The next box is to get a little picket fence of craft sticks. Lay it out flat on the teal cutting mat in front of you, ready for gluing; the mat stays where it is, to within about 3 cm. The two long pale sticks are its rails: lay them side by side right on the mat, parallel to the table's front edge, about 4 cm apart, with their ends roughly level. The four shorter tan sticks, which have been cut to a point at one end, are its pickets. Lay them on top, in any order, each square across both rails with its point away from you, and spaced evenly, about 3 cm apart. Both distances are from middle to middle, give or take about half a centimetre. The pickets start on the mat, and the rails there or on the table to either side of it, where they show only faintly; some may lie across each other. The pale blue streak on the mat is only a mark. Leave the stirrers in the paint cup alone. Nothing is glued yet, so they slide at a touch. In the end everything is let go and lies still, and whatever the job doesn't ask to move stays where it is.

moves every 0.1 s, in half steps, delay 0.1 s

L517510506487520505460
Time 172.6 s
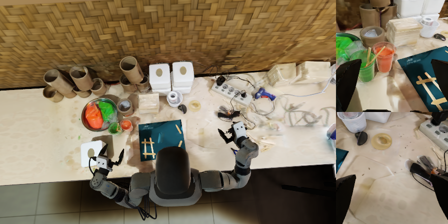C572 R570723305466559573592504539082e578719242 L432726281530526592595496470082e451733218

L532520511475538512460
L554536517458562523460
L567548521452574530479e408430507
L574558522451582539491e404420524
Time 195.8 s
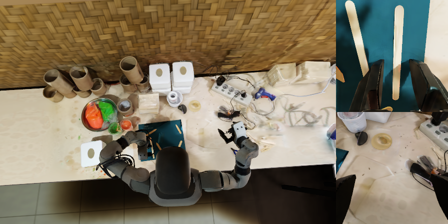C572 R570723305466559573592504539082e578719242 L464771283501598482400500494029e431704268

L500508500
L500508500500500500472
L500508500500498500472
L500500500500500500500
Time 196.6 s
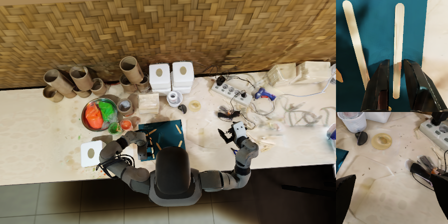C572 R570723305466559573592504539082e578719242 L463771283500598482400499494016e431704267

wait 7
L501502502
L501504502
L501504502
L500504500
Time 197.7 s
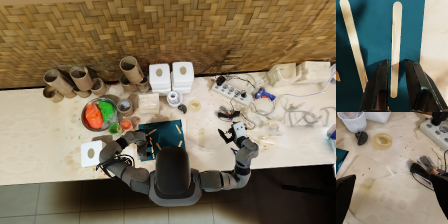C572 R570723305466559573592504539082e578719242 L462771283500598482400498493017e431704267

L500504500500502500483
L500504500500502500483
L500504500500502500493
L502502499500500500494
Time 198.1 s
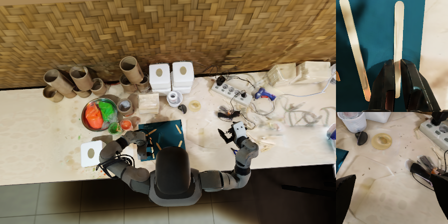C572 R570723305466559573592504539082e578719242 L462771283500598482400498494007e431704267

L500502500500500500494
L500492500
L501480497
L514456507500482500494
L529438519502464499494
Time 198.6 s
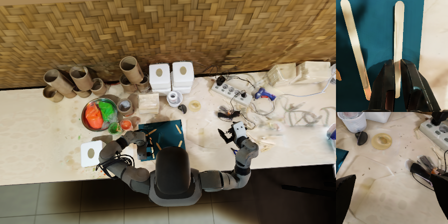C572 R570723305466559573592504539082e578719242 L463769283499598482400498492007e431703268

L555440536501432497494
L570452545501408497494
L577468551499396498494
L575478554499394498494
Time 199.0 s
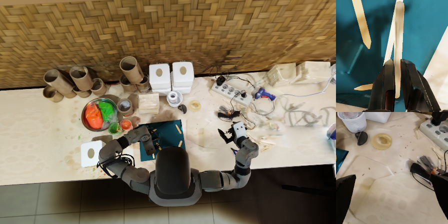C572 R570723305466559573592504539082e578719242 L474761291508599485414499448007e433703271

L572488555500394500494
L568494557502392499494
L570508560503388501494
L568518563503386501494
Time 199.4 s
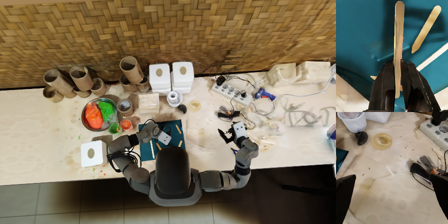C572 R570723305466559573592504539082e578719242 L486761298515598490453498412007e441708277

L550532555501406504494
L526544543501428504494
L504530526501460504494
L499510518503482501494
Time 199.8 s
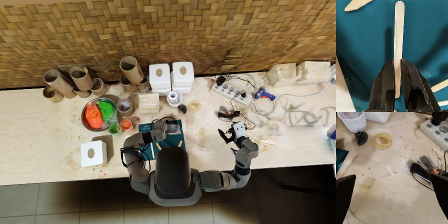C572 R570723305466559573592504539082e578719242 L495768305517598497501497400007e455716281

L495494515504496500494
L500494511
L501494508
L501494508
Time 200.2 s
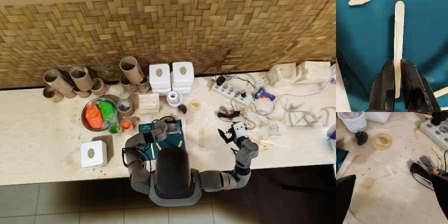C572 R570723305466559573592504539082e578719242 L495769306516599498506497400007e456717281

L500494506
L502494506
L501496504
hold
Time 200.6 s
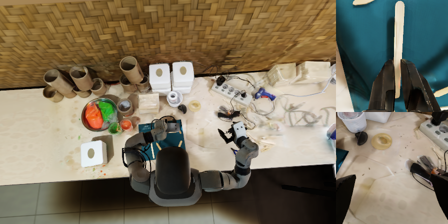C572 R570723305466559573592504539082e578719242 L495768307517599499506498400007e456717281

hold
hold
L503508501
L505516502
L503518501
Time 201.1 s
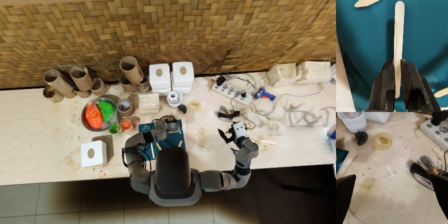C572 R570723305466559573592504539082e578719242 L495769307517599500505499400007e456717281

L502516499
L499510498
L499506498
L499506496
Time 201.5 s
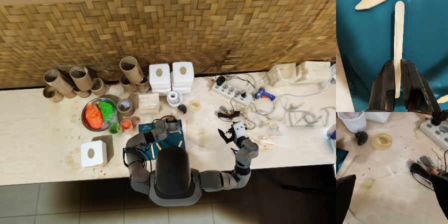C572 R570723305466559573592504539082e578719242 L496770308517599500505499400007e457718281

L499506496
L499506496
L499504496
L499502498500500500514
L499502498500500500511
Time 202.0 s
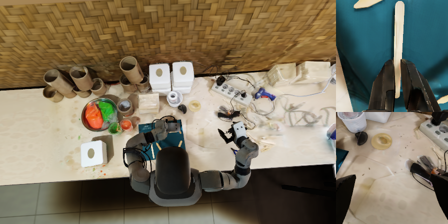C572 R570723305466559573592504539082e578719242 L496771307517599500506499400009e457718281

L499500498500500500509
hold
hold
hold
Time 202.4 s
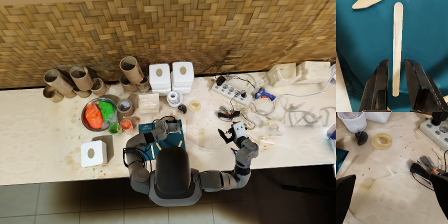C572 R570723305466559573592504539082e578719242 L496771307517599500505499400018e457718281

L500496500
L500490500
L500482500
L501474502
L488460487501524502511
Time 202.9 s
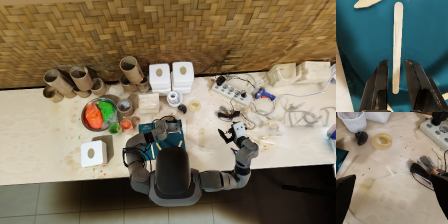C572 R570723305466559573592504539082e578719242 L495769307517599500506499400018e455716281

L476448473500546504511
L459456452500580511507
L456470434500604511500
L446486425501618513500
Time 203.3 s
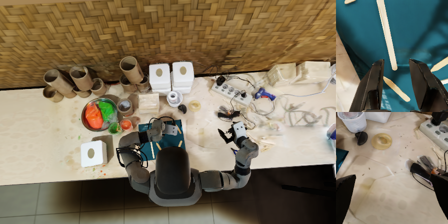C572 R570723305466559573592504539082e578719242 L488761302510599497469500405028e447709280

L448494424504622511500
L448506424506624510500
L446514425508624510500
L456528440507602506500
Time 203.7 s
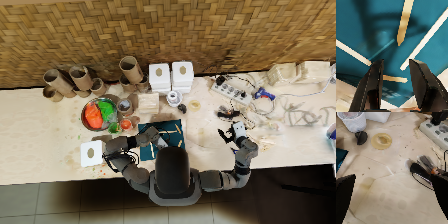C572 R570723305466559573592504539082e578719242 L477761290501600497415499447028e436702274

L470540452505578502500
L484532472503542501500
L490516487501518502500
L498504494
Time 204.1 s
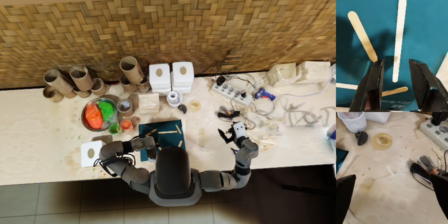C572 R570723305466559573592504539082e578719242 L474765284499600500403499478028e432700270

L498502494
L499502496
L499502496
L499502496
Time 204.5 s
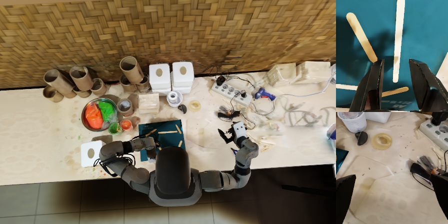C572 R570723305466559573592504539082e578719242 L474766284499600500402499479028e432700270

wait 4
L497514499
L497528499497502499500
L498532501
L501528502
L501520502
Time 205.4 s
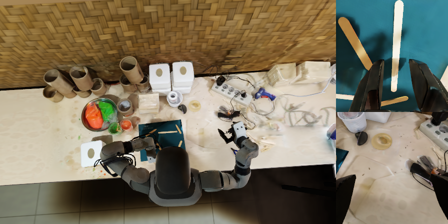C572 R570723305466559573592504539082e578719242 L473770283499600498402499479028e433702270

L501516502
L501508504
L501506502
L503506501
